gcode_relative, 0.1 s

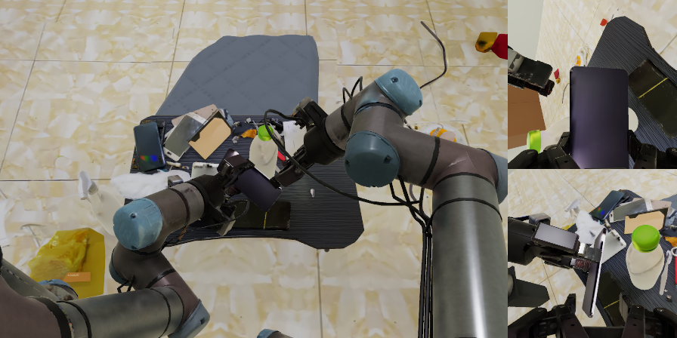R 412 -85 219, -7 53 -84, 81 -46 -36, 58. L 428 -2 167, 61 -54 -57, -43 38 -82, 71. Camera 31 -25 967, 46 0 -89, 4 -100 2

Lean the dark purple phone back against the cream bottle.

T1 G91 G1 X-1.9 Y1.9 Z-3.0 A2.9 B1.3 C-3.2 S57.7
T2 G91 G1 X0.0 Y0.0 Z0.0 A0.0 B0.0 C0.0 S31.4
